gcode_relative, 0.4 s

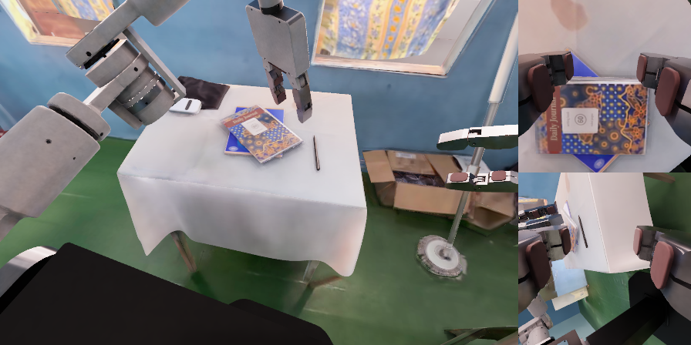R 548 -260 99, 22 79 -57, -15 -55 -82, 101. L 679 126 69, 24 -19 -95, -61 -79 0, 101. Base. Head 19 50. Camera 59 19 503, 61 21 -76, 32 -95 0

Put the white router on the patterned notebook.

T2 G91 G1 X3.4 Y26.8 Z-3.7 A2.7 B-0.2 C-4.6 S100.8
